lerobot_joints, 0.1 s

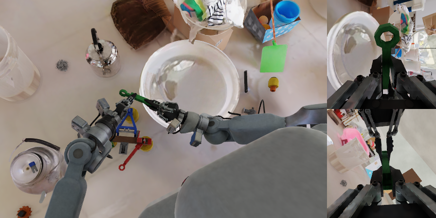R joints -49 43 -43 97 -35 5 48, 406 -3 378, 71 67 24, 14 -46 88, 12. L joints 61 -43 -4 -119 -124 20 -27, 442 29 389, 52 -73 -45, 12 -45 88, 12. Camera 110 68 1198, 28 -14 -95, -44 -90 0
{"right_j1.pos": -48.8, "right_j2.pos": 43.3, "right_j3.pos": -43.2, "right_j4.pos": 96.8, "right_j5.pos": -35.1, "right_j6.pos": 4.6, "right_j7.pos": 48.1, "right_grip.pos": 12, "left_j1.pos": 61.0, "left_j2.pos": -42.6, "left_j3.pos": -4.2, "left_j4.pos": -118.7, "left_j5.pos": -123.5, "left_j6.pos": 20.3, "left_j7.pos": -26.6, "left_grip.pos": 11}

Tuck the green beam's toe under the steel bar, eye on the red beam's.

{"right_j1.pos": -48.8, "right_j2.pos": 43.3, "right_j3.pos": -43.2, "right_j4.pos": 96.8, "right_j5.pos": -35.1, "right_j6.pos": 4.6, "right_j7.pos": 48.1, "right_grip.pos": 25, "left_j1.pos": 61.0, "left_j2.pos": -42.6, "left_j3.pos": -4.2, "left_j4.pos": -118.7, "left_j5.pos": -123.5, "left_j6.pos": 20.3, "left_j7.pos": -26.6, "left_grip.pos": 0}
